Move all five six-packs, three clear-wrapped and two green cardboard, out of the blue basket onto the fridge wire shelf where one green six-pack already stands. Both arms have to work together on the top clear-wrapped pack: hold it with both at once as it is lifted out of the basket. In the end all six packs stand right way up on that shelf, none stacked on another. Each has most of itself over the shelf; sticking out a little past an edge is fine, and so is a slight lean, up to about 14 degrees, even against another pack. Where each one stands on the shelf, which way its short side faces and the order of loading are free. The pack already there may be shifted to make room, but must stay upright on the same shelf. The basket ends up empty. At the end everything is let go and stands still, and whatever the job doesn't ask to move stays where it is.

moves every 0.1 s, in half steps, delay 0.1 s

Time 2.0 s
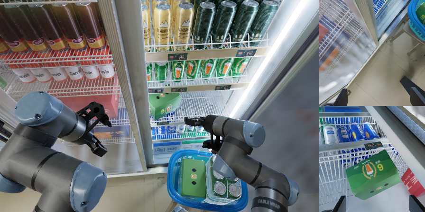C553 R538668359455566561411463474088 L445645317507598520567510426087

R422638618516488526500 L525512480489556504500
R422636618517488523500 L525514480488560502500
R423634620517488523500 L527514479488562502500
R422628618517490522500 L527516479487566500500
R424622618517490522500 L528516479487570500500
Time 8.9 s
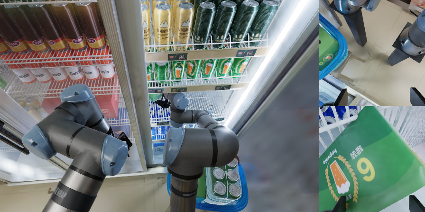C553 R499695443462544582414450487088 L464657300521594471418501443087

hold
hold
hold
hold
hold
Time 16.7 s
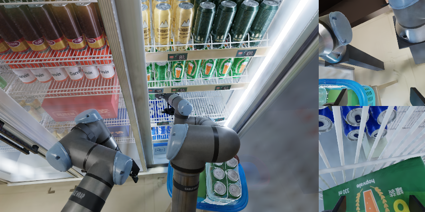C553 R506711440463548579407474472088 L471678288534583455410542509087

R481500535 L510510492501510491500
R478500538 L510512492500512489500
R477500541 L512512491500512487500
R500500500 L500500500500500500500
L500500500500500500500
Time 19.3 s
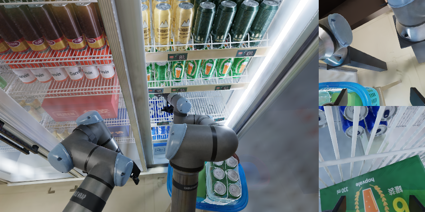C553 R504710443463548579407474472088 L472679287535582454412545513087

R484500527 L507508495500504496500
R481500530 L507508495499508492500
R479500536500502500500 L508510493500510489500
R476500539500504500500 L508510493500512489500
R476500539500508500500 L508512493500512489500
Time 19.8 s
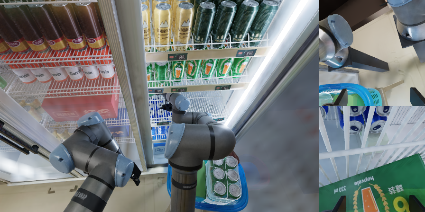C553 R503710447463548579407474473088 L473680286536581453413548515087

R478500534500508500500 L507510495501510491500
R480502531500510500500 L507510495499510492500
R481502530498510501500 L509510495499508492500
R481504529498512501500 L509508495499508492500
R483504528498512501500 L509508495500506494500
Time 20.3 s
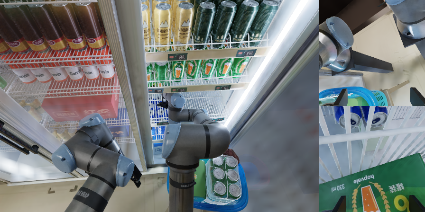C553 R500709452466548581406474477088 L474682285537579451417552520087

R485502523500510500500 L507508495500506494500
R486504520500510500500 L507508495500506496500
R488504519500508500500 L507508495500506496500
R488504519500508500500 L507508495500506496500
R500500500500500500500 L500500500500500500500
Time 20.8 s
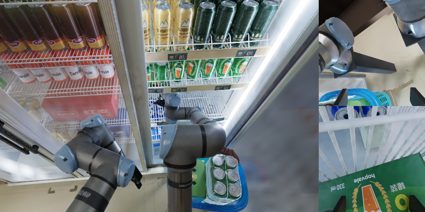C553 R498709456470548582405474481088 L476683285538578450419554523087

L500500500
R501500497
R502502495
R503500497
hold
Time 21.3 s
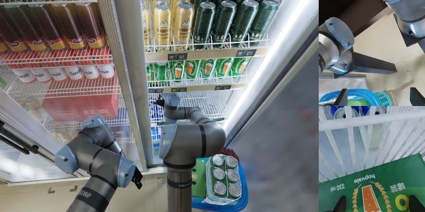C553 R497709456470548582405474481088 L476683284538578450419554522087

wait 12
R501502485 L513504500499506496500
R503502469 L523508500497510493500
R517500430496502501500 L549516499495516487500
R528496398495502504500 L568522500494522483500
R553490372490506508500 L581524500491526482500
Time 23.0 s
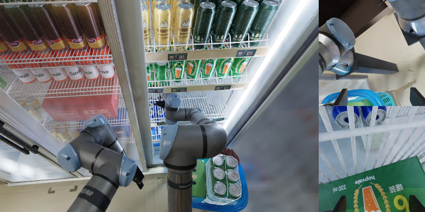C553 R498709452470549582405474481088 L478683285539577449421556525087

R570488355485508510500 L586526502490526480500
R586484346480512514500 L587522504489526483500
R595482343476514515500 L585520505489524483500
R603480342474516516500 L584516509488522485500
R606478343472516517500 L585512511489520487500
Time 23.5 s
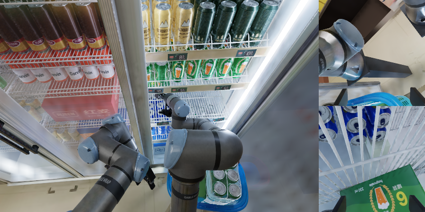C553 R509707431471554579406468488088 L490687285538570440431565532087

R610478342470518517500 L586510513488518490500
R610478344468520518500 L585508515488518490500
R613478345468522518500 L585506517488516492500
R613478345468524518500 L586504519486516492500
R613478345468524516500 L584504520486516492500
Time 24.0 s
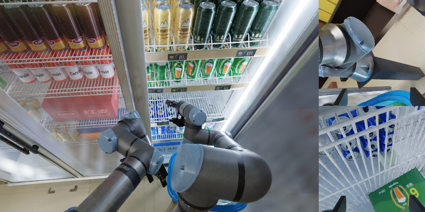C553 R526703408474563573409459503088 L503688287536564432438571534087

R614478347468526516500 L585502522485516493500
R614478347468526516500 L586502524483514494500
R614478347468528516500 L586502526483514494500
R614478347467528514500 L585502528483512494500
R614478347467530514500 L586502530483512496500
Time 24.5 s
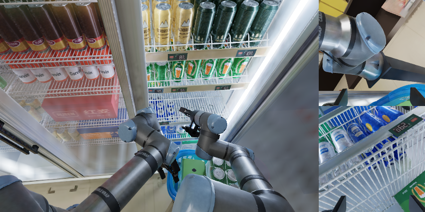C553 R543699386478572565414453522088 L516688291533557425443576533087

R614478347467530514500 L585502533482510496500
R614478347467532514500 L585502533482510496500
R611478346466532513500 L587504534480508497500
R611478346466534513500 L588504536480508497500
R611480346468536512500 L590506537478508498500
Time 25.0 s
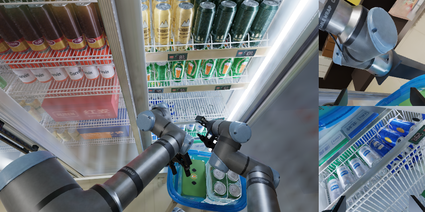C553 R561696363482581555423453544088 L528689296530549418447580528087

R613480345467536510500 L590506537478508498500
R613482345467538510500 L593508538478508499500
R612484343467538510500 L597510537478506499500
R611486346469540509500 L601514535478506499500
R611492346469540509500 L607518535479506501500
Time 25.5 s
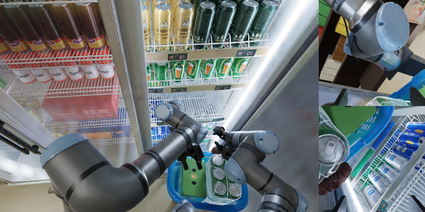C553 R579693340487589543436459565088 L542689302527539412448583521087

R606506354471540509500 L609526530480504503500
R600520362473538508500 L612532527480504503500
R579544392479530506500 L604542517484504504500
R562562415484524504500 L595550509488502502500
R537568446490514502500 L573548503493502503500
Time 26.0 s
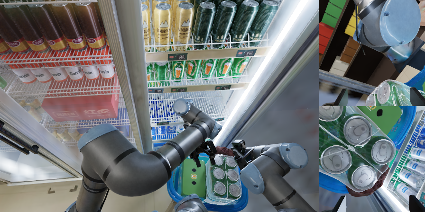C553 R594694319491594533452467581088 L558693307525531408448584514087

R522564466494508502500 L557544498
R511546483 L537530497
R505532492 L523520498
R502518495 L512512498
R501510497 L506506498
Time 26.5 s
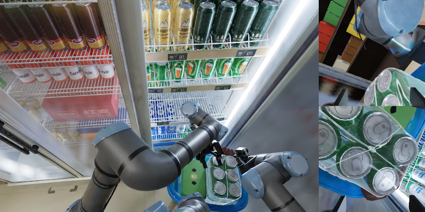C553 R598702314492595530456469585088 L566699307524529407447584512087

R499506498 L504504499
R499504498 L502502499
hold
hold
hold
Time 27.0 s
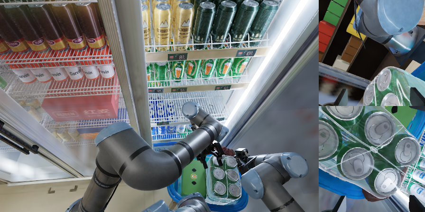C553 R598703314491595530456469585088 L566699307524528407447584512087

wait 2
R499510503 L503504497
R495522504 L504508494
R493536505 L511518489
R491548505 L516528486502500499500
R493554505 L520534484
R494556502 L522538483
R494550502 L520532484502502499500
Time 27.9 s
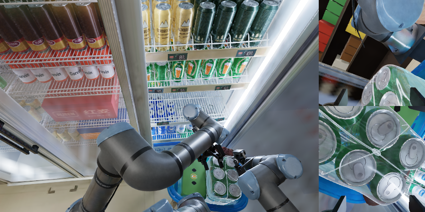C553 R597709314491595530456469585088 L568702305524529407447584513087

R494542502 L517528487
R493530503 L514520491
R492522501 L511516494
R492514501 L507510497
R494508500 L506508498
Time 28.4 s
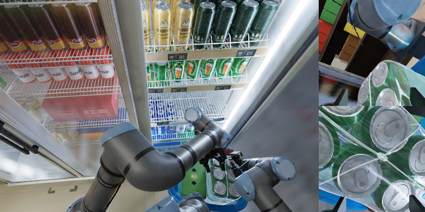C553 R596714315491595530456469585088 L570706304523529407448584514087

R496504501 L504506499
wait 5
R498500501
R498500501 L502500499
R496500500
R496500500 L504500500
R494500500 L504500500
R494500500 L507500502
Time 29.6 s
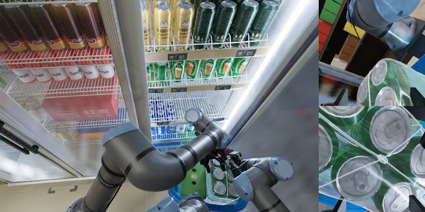C553 R596715315492595530456470585088 L571707303523529407448584514087

R494500500 L509500501
R491500499 L509500501
R491500499 L511500500
R491500499 L511500500
R489498500 L509498501
R489498500 L511496500
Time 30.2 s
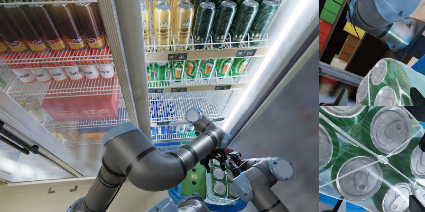C553 R596715315492595530456470585088 L571707303523529407447584513088

R489496500 L511494500
R490494502 L511492500
R490492502 L509488501
R490488502 L508484499503498497500
R488486502 L506480500
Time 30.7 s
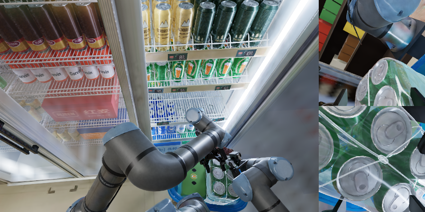C553 R595714314493595530456470585088 L571707304522530407447583514088

R484484504 L504478500505496496500
R482482504 L502474499507496495500
R477482506 L498474501507494495500
R473484508499498503500 L494474500509494495500
R466484511499496503500 L488476502509492495500
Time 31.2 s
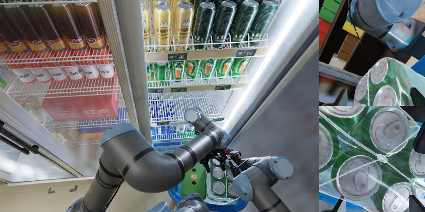C553 R595712315493595530456470585088 L570705303524531408446583515088

R460486513499494503500 L484476502511492496500
R454488515501492504500 L478478504511490496500
R451488516501492504500 L474480505509490497500
R447490518501492504500 L473482508509490495500
R446492520501492504500 L470484511507490495500
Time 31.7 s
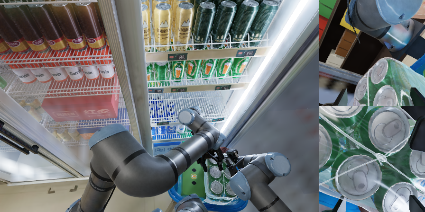C553 R590710316492595529454471584088 L566703304527535410446583516088

R453494517501492504500 L478484508507492495500
R453496517501492504500 L478486510505492496500
R452496520501492504500 L476486511505492496500
R458496518501494504500 L483486511503494497500
R456498520501494502500 L481488513503492497500
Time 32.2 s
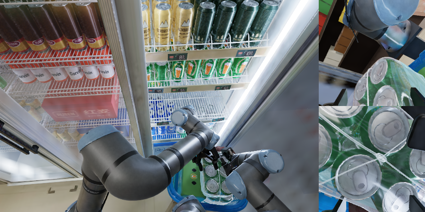C553 R585709318491595529450471582088 L561703305530538412445582516088

R455498521501494502500 L480488514503492497500
R460500519501494502500 L485488512502494495500
R456500520499494503500 L481490513502494495500
R455500523499492503500 L480490516502494495500
R460500519500494504500 L484490514502494495500
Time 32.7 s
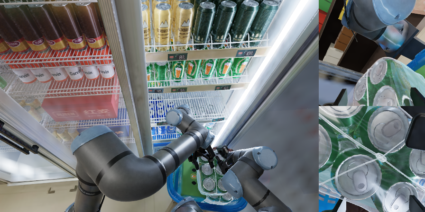C553 R580709321490595528448471580088 L557703306533538414445582515088

R459500522501494504500 L482490515503494497500
R457502522501494504500 L483492517503492497500
R461502521501494504500 L485492516503494497500
R462502523501494504500 L485492516503494497500
R463502522501494504500 L487492516502494495500
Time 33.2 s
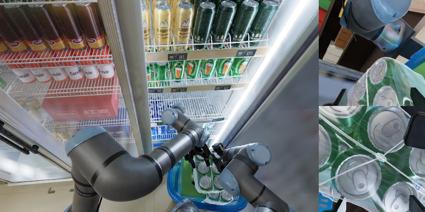C553 R576710324489595528446471579088 L553703308535539415444582514088

R463504522501494502500 L487494516502494495500
R468502518 L490492514502494495500
R470504517 L492494514502494495500
R472504517499496503500 L494494513502496495500
R474506516 L494494513502496495500
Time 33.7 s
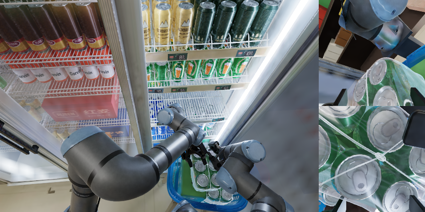C553 R572710327488595528444471577088 L550703310537539416444582513088

R474506516 L494494513502496495500
R475506514501496504500 L496494512502496495500
R477506513 L495496510
R479506512 L497496510
R481506511 L497496510
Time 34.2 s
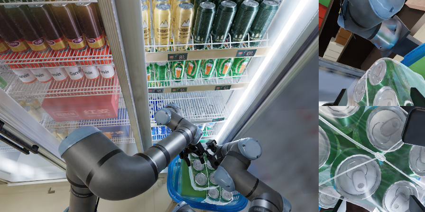C553 R570711329488595527443471577088 L548704312539539417444582513088

R483506511 L499496509
R482506509 L501496508501498497500
R484506508499498503500 L501496508
R484506508 L500498506
R485506506 L502498506
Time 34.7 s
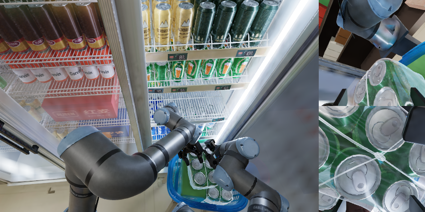C553 R569712330488595528442470576088 L547705312539539417444582513088

R488506507 L502498506501496497500
R489506504501498504500 L504498505
R489506506 L504498505
R491506505 L504498505
R491506505 L504498505
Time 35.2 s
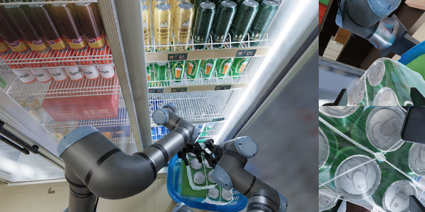C553 R568713331487595527442471576088 L546706313540539417444582512088

R491506505 L504496505
R493506505 L504496505
R493506503 L504498505
R493504503 L503498503
R493504503 L503498503
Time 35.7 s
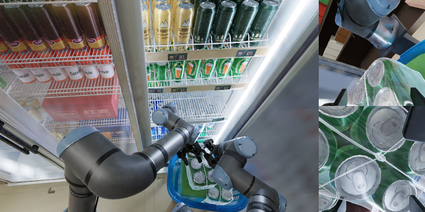C553 R567714331487595528442470576088 L546706313540540417444582512088

R494504502 L503498503
R494502502 L503498503
R494502502 L503498503
R494502502 L503498503
R494502500 L503498503
R494502500 L503498503
R492500501 L503498503
R492500501 L503498503
R492500501 L503498503
R493500498 L503498503
R493502498 L503498503
R493502498 L503498503
R493502498 L503498503
R494502500 L503498503
R494500500 L503498503
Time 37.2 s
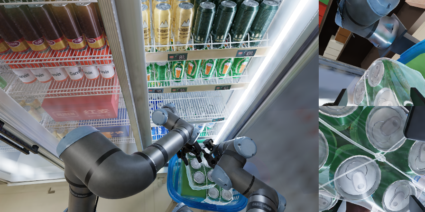C553 R567714332487595528442470575088 L546706313541539418444582512088

R494502500
R496502500 L501500502
R498502501 L499500503
R500502500 L496500501
R504500500501496504500 L490500502506498498500
R509498501502496506500 L484500504510498498500
R513496501508490510500 L476502505525496499500
R518492504511486513500 L469504509539494501500
R519488506517482517500 L467508510551492500500
R517488504520480520500 L468510512560488501500
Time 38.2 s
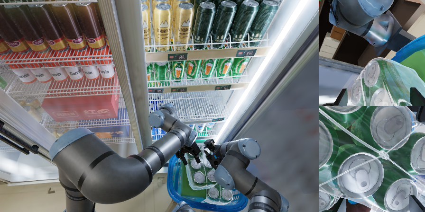C553 R568714331482594529440466573088 L543707314542546422445581518087

R512488504525478523500 L473512512563482502500
R509488501528478524500 L481514511563478502500
R504490499531478525500 L488514509560470501500
R500492496531478527500 L496514508556466502500
R497492493532478524500 L506514504549458499500
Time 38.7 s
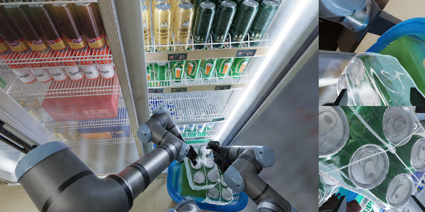C553 R570713332467587538438450560088 L540709315547568444441572537087

R494492489532480524500 L513514501541456495500
R494492489527484520500 L515510499532460494500
R494494489523488517500 L518508497522464492500
R495494491520490514500 L518506496516468492500
R495494491518492513500 L518506496514472491500
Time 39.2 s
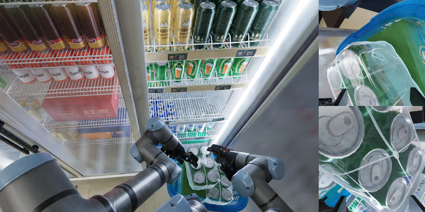C553 R569712330453576546439435546088 L542712315557576469434565538087

R493496492515492512500 L518504496510474492500
R493496492514494510500 L516504496510476492500
R493496492512494508500 L516504498506480493500
R495498493509496507500 L515502499506482493500
R495498493508496505500 L513502500504484494500
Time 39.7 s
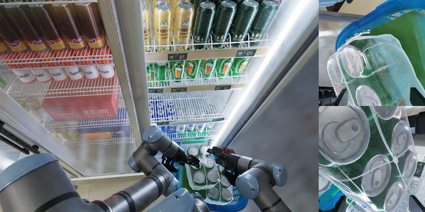C553 R568712329447569549441428538088 L544713315563575481432566533087

R496498495508498505500 L512504498502486495500
R496498495506498504500 L510504498502488495500
R497498497506498504500 L510504498501490497500
R497498497505498502500 L508504499501492497500
R497498497 L508504499501492497500
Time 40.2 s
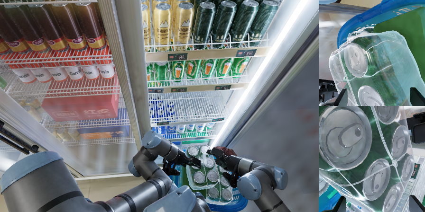C553 R567712328445566551443426534088 L546713314567573487432567529087

R499498496505498502500 L506504500501492497500
L506502500501494497500
R497498499 L506502500501494497500
R497498499 L506502500
R496498500 L506502500
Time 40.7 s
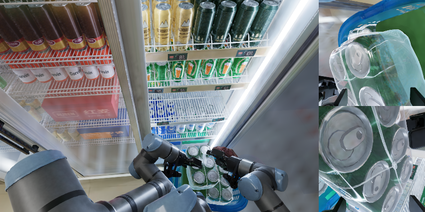C553 R566711328443564552443424532088 L547714314568573490432568527087

R496500500 L506502500
R495500498 L507502502
R496500500 L504502500
R496500500 L505500502
R496500500 L505500502
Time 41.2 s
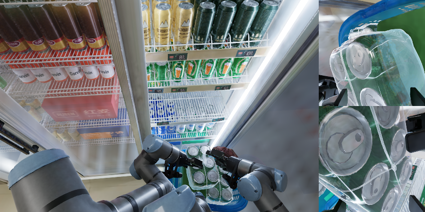C553 R565711328443564552443424532088 L548714314568572490432568526087

R496500500 L503498503
L503498501
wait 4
L497498499
L497498497
R500500500499498503500 L494498496501500497500
R497500499 L496498495
L497500497
L499500498
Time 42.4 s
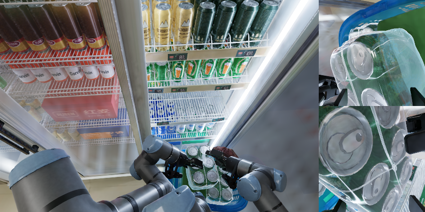C553 R565712328443564552443424532088 L548714314569572491432568526087

R497498499 L501500497
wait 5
R497498499 L502500499
R496498500
R496498500 L504500500
R493500498 L504500500
R493500498 L506500500
R493500498 L506500500
R490500497 L506500500
R490500497 L506498500
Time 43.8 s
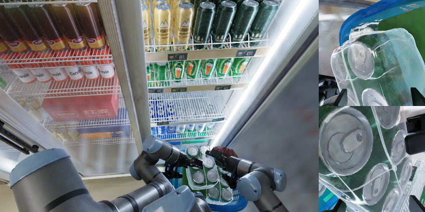C553 R565712327443564551443424531088 L549714314569572491432569526088

R490498497 L506498500
R490498497 L506496500
R490496497 L506494500
R490494497 L508492499
R490490497 L508488499
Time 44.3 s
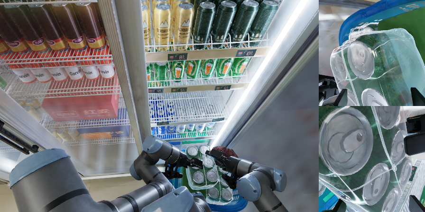C553 R565711327443564552443424531088 L549714314569572491432568526088

R490488497500500500500 L507484502502500499500
R491484499 L509480501
R492482501 L510476503503502501500
R495482504502502499500 L513470506
R494480507 L514468508
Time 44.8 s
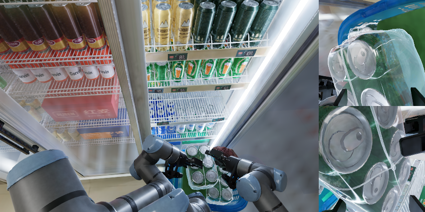C553 R564710327444565552442425531088 L548714314568573491431567525088

R492480507 L512468510504500499500
R492480507502502499500 L512470510
R490482508 L512470510
R492484507 L512472508
R492488507 L512474508
